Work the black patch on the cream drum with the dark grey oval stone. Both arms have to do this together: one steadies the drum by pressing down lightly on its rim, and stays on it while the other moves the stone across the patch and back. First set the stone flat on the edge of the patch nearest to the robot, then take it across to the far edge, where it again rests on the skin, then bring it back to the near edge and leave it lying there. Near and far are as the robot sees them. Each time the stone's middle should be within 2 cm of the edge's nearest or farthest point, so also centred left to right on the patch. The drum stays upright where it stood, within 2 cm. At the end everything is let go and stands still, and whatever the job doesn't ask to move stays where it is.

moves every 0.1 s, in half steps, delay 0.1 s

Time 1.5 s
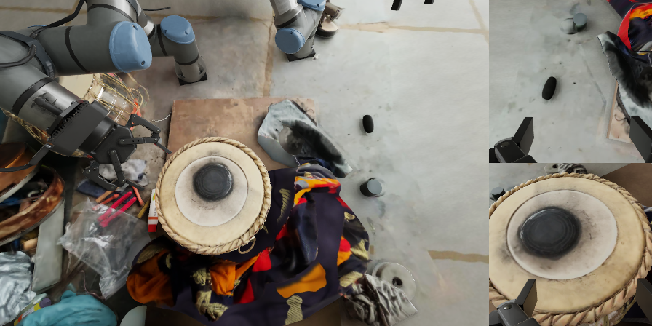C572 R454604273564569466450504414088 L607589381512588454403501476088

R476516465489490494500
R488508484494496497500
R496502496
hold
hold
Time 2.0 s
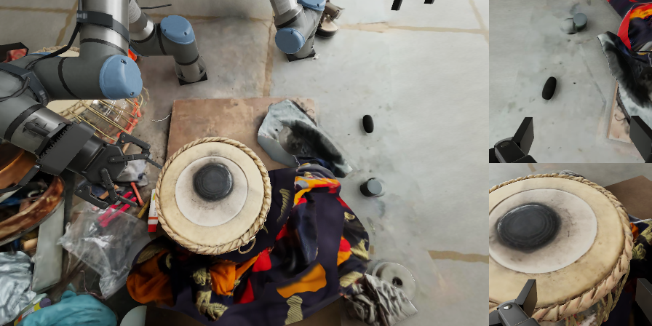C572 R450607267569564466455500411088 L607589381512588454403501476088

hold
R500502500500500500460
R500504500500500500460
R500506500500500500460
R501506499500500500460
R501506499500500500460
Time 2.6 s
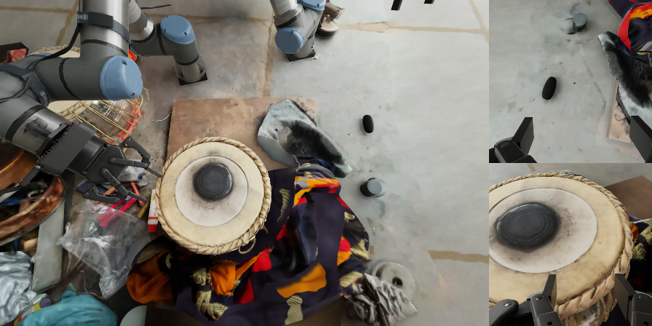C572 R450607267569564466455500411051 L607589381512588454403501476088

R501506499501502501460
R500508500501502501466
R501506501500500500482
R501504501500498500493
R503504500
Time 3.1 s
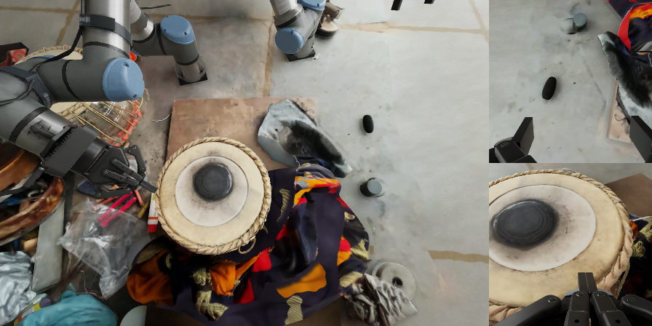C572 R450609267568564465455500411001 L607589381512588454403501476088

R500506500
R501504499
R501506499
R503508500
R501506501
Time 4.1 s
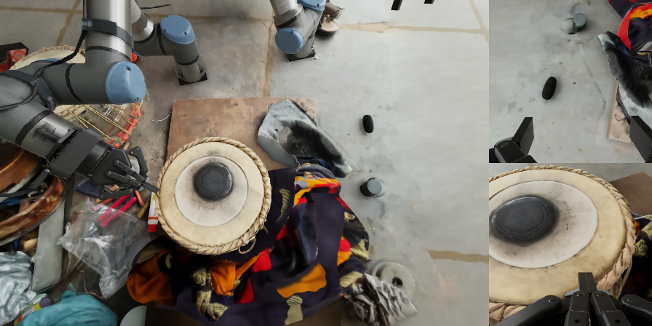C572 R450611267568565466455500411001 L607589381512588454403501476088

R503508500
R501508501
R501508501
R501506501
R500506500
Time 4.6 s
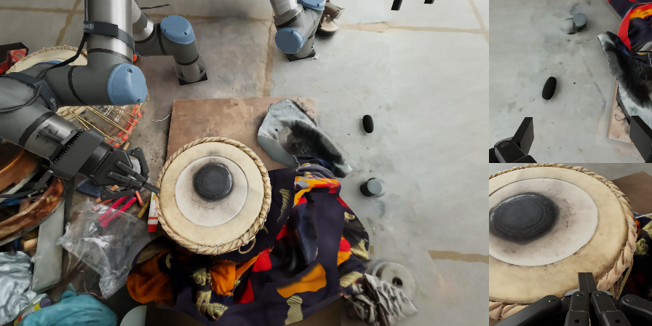C572 R450612267568565466455500411001 L607589381512588454403501476088

R501506499
R501508499
R500500500
hold
R500498500
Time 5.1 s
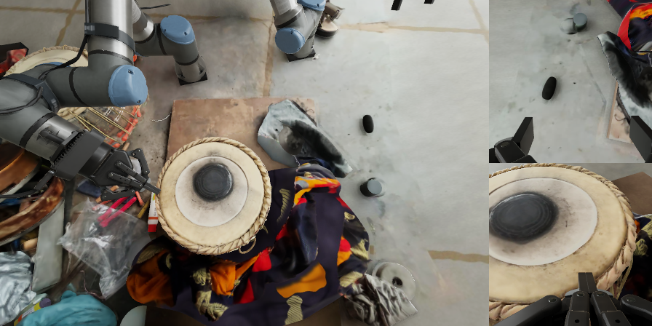C572 R450612267568564466455500411001 L607589381512588454403501476088

hold
R500500500
R500504500
R500504500
R500504500
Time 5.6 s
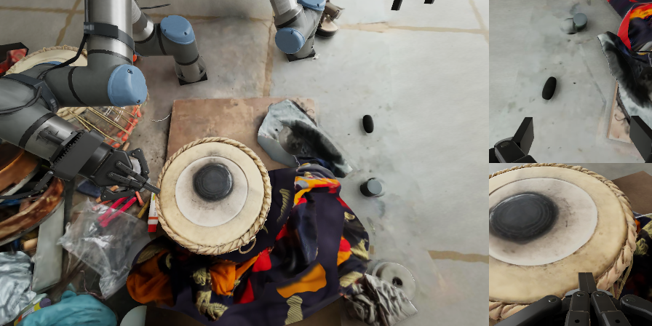C572 R450612267568565466455500411000 L607589381512588454403501476088

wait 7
L507506496
L526524484500504500500
L552554465501508501500
L576586449501512501500
L592616440503514500500
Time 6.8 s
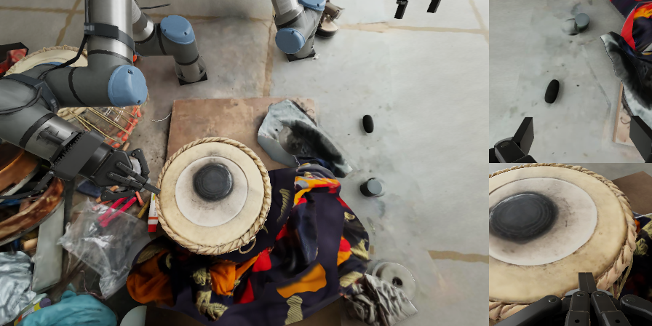C572 R450612267568565466455500411000 L613594377511588454402501479088

L598642438503516500500
L595666440504518502500
L584684447503520503500
L568694456501520501500
L551696467500520503500
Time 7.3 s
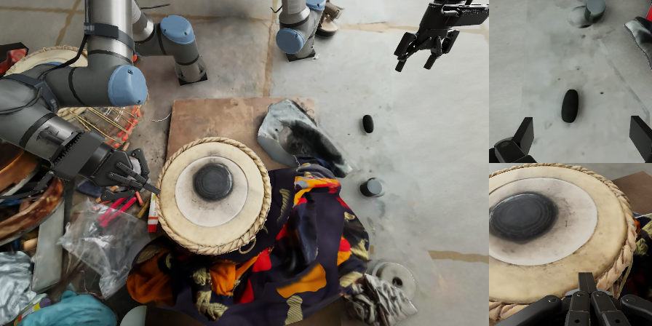C572 R450612267568565466455500411000 L634629364504589455400501493088

L529690479501518501500
L515678489501518501500
L500656497500516500500
L493628501499514501500
L488594505499510501500
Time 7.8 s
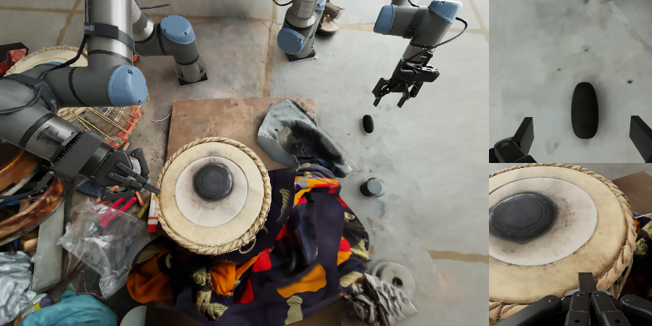C572 R450612267568565466455500411000 L639669360498589455400501507088

L490558504499506501500
L494526503
L499506499
hold
hold
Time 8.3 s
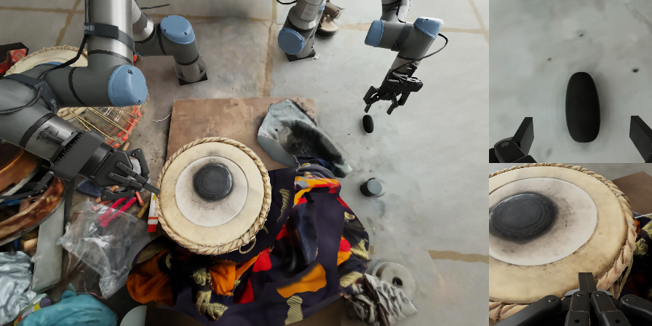C572 R450612267568565466455500411000 L638679361495589454401500510088

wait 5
L497510494500500500482
L496520487500498500482
L496522487500498500484
L498524489
L498526489
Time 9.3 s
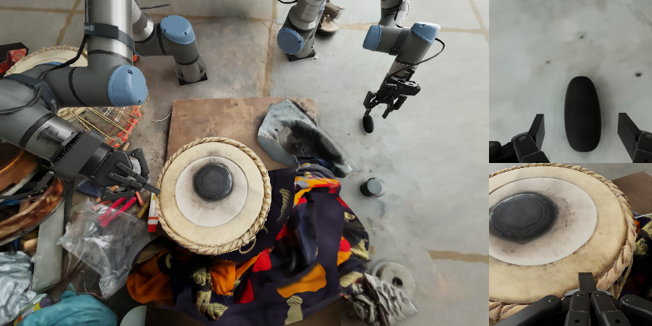C572 R450612267568565466455500411000 L638681358496589454400500509070

L496524490
L499522490
L499524490
L499524490
L497524494
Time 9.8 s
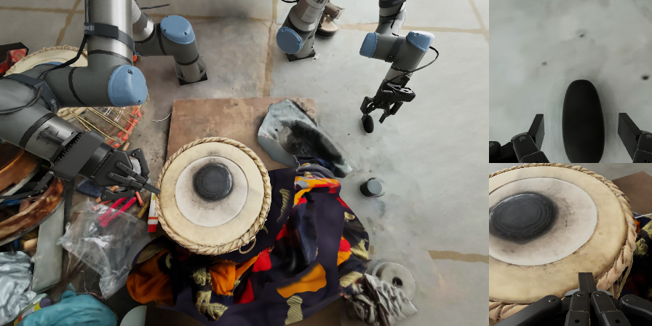C572 R450612267568565466455500411000 L637687356495589454400500509070

L500526497
L500526497
L500516500501498499460
L499504501501498499460
L499500501500500500460
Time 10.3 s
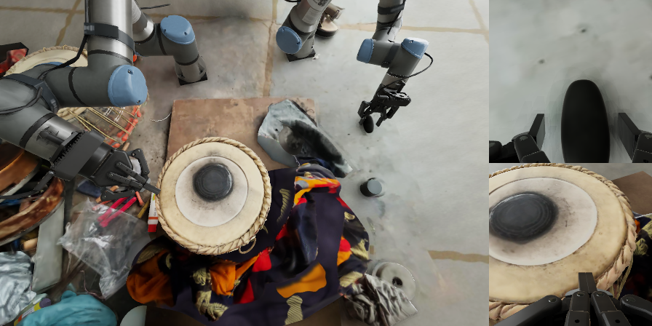C572 R450612267568565466455500411000 L637691355496589454400500509061

L499500501500500500460
L500500500500500500460
L501500501500500500460
L500500500500500500460
hold
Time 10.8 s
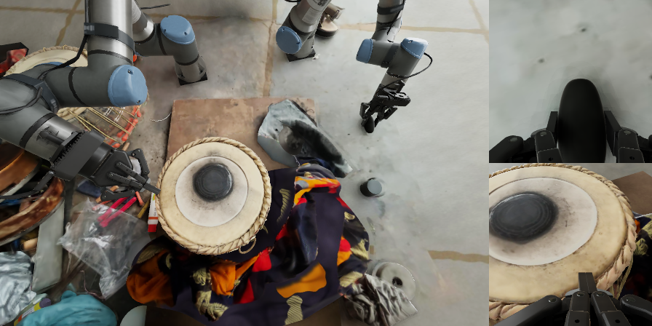C572 R450612267568564466455500411000 L637691355496589454400500509045

hold
hold
hold
L493454498
L486408494
L474374486500506500490
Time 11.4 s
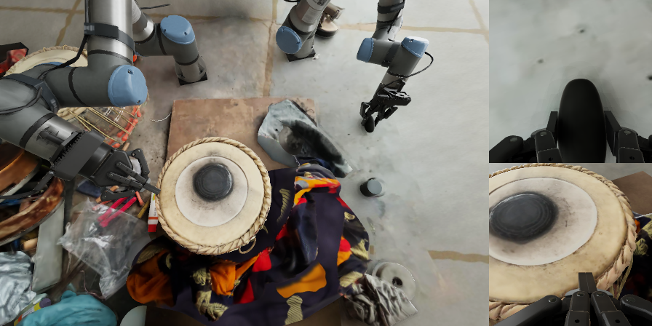C572 R450612267568564466455500411000 L636688355496589455400500509045

L467378482500510500490
L453384478500512500490
L445386472500510500490
L433392469500510500490
L431396466499510499490
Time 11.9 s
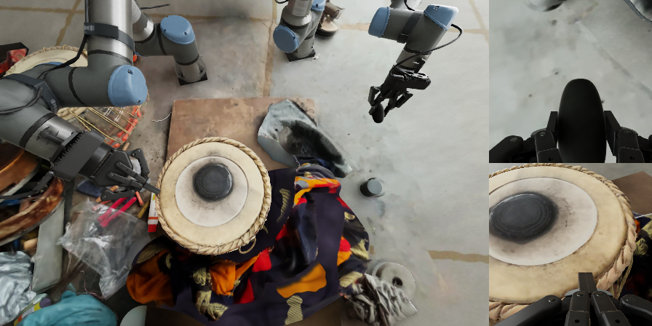C572 R450612267568564466455500411000 L626661351492589455401499516045

L424404464499512499490
L421406461500512500490
L415412461500512500490
L414414459500510500490
L411418459499510499490
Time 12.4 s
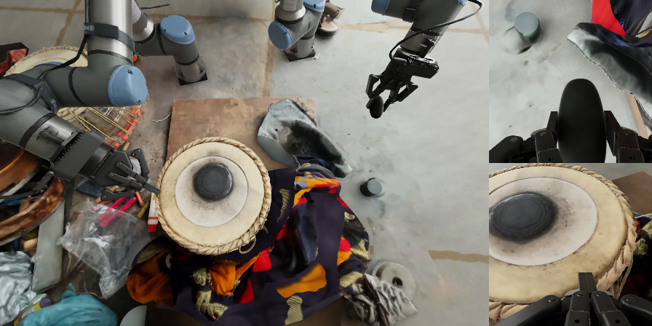C572 R450612267568564466455500411000 L608640342488589456403500525045

L410418458500510500490
L407422458500512500490
L406424456500512500490
L404428455499512499490
L403430456500510500490
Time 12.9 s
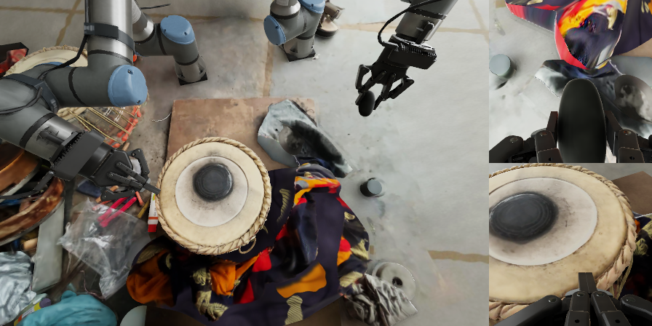C572 R450612267568564466455500411000 L587622333485589457406500533045

L401432455500510500490
L401430455500510500490
L401432455500510500490
L401432455500510500490
L401432455500512500490
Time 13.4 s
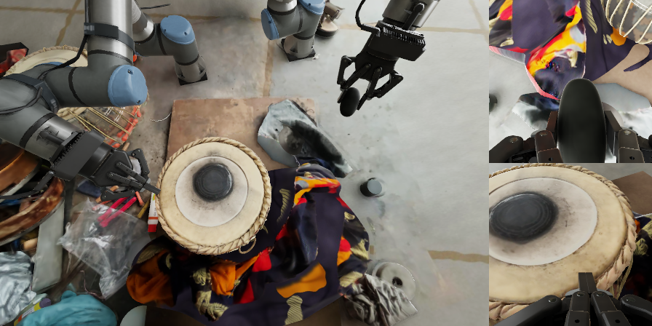C572 R450612267568564466455500411000 L565607323481589458409500541045

L401432455500512500490
L438456470501508499490
L474482486
hold
hold
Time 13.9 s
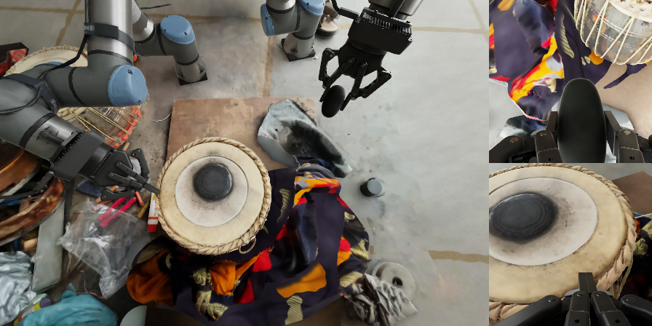C572 R450612267568564466455500411000 L550597316479589460411500546045

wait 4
L486500488
L447500454500504500490
L386502409500508500490
L324510376500512500490
L271524368500512500490
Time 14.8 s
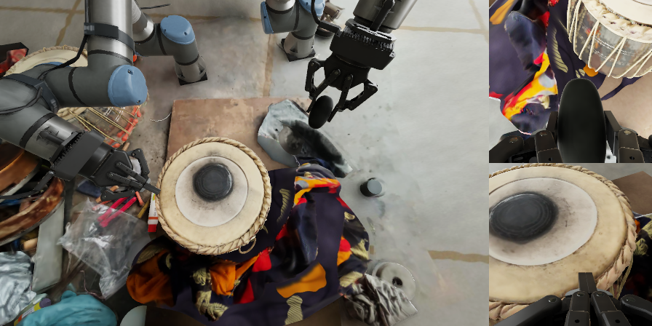C572 R450612267568564466455500411000 L538597305478589461413500549045

L239540381500512500490
L235550409500512500490
L270550442500510500490
L343536471499506501490
L427518488
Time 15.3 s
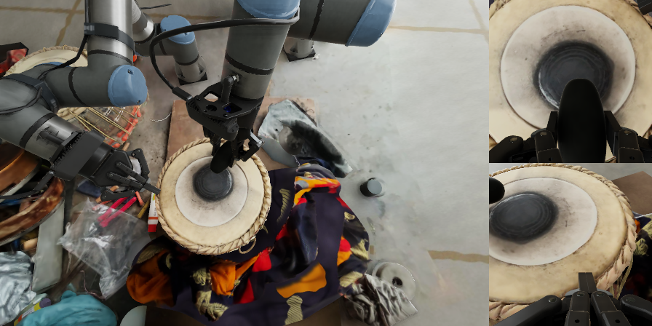C572 R450612267568564466455500411000 L484606284474589463418500557045

L482504498
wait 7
L500502500
L497502500
L497504500
L496506501
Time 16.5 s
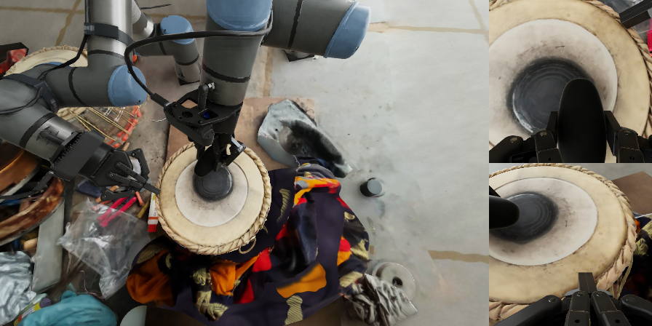C572 R450612267568564466455500411000 L478607283474589462418500557045

L497506500
L499510501
L500510500
L500512500
L500508500
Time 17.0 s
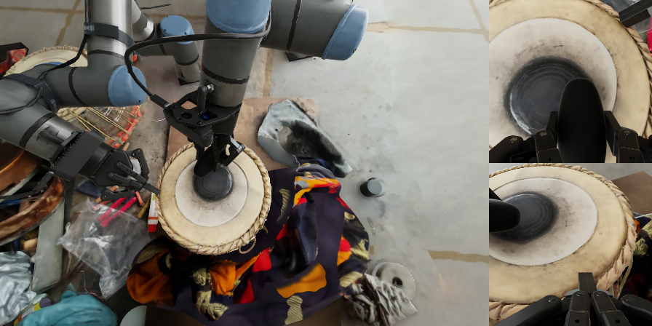C572 R450612267568564466455500411000 L478608283474589462418500557045

L500510500
L500510500
L500510500
L500512503
L500512503
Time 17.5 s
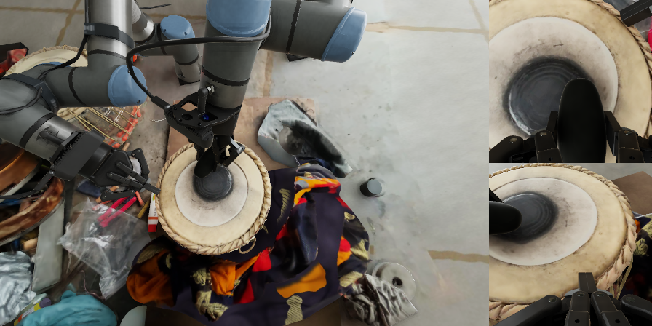C572 R450612267568564466455500411000 L478609283474589462418500557045

L500510500
L500500500
hold
hold
hold
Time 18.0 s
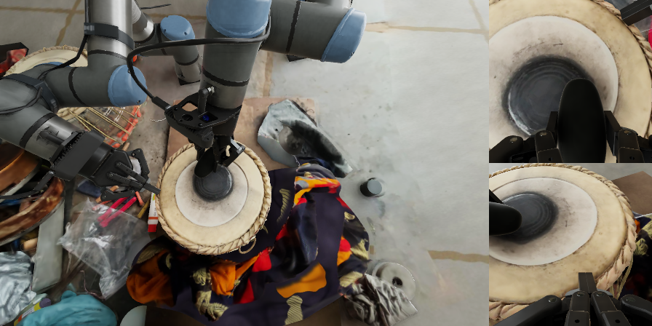C572 R450612267568564466455500411000 L478609283474589462418500557045

L500506500
L500506500
L500504500
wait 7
L500504497
L502502493
L502502487
L506502483
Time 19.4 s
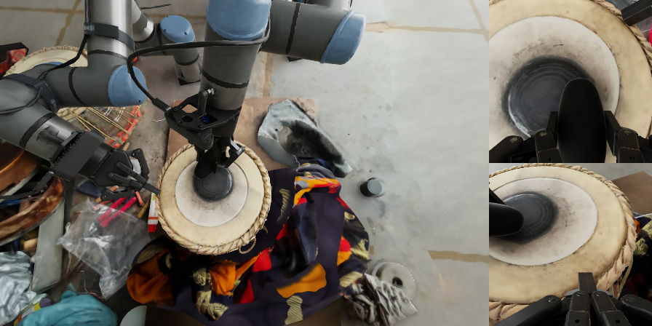C572 R450612267568564466455500411000 L478610282474589462418500557045

L507502480
L508500479
L507500478
L507500478
L507498478
